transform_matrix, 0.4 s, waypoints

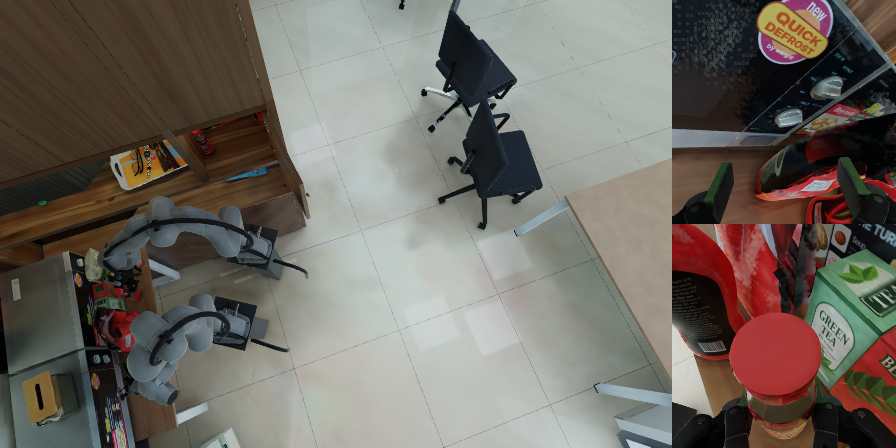R 507 176 108, -3 79 -61, 100 5 1, 48. L 350 519 186, 93 -10 -34, 16 -73 66, 91. Camera -619 173 2121, 6 -29 -95, -98 -21 0
right matrix: -0.035 0.999 -0.030 0.507 0.606 0.045 0.794 0.176 0.795 0.010 -0.607 0.108; gripper: 0.048
left matrix: 0.318 0.161 0.934 0.350 0.675 -0.731 -0.104 0.519 0.666 0.664 -0.341 0.186; gripper: 0.091

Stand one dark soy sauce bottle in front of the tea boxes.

right matrix: -0.029 0.999 -0.037 0.504 0.613 0.047 0.789 0.174 0.790 0.001 -0.613 0.105; gripper: 0.078
left matrix: 0.317 0.161 0.935 0.350 0.675 -0.730 -0.103 0.519 0.666 0.664 -0.340 0.186
